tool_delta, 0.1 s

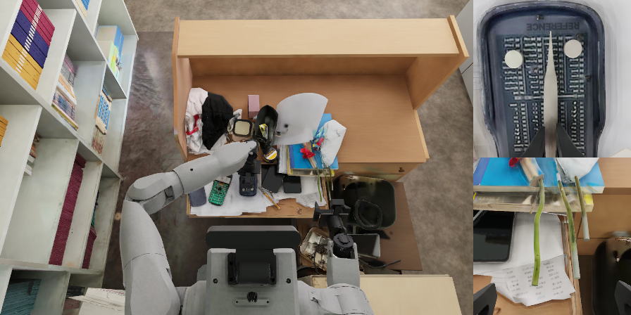R 358 1226 318, 0 53 85, 100 0 0, 90. L 41 1328 475, -2 98 -18, -100 -1 8, 8. Camera 1351, -1 92 39, 100 1 0

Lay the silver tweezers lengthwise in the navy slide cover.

R500500500500500500499 L500496497501500499492
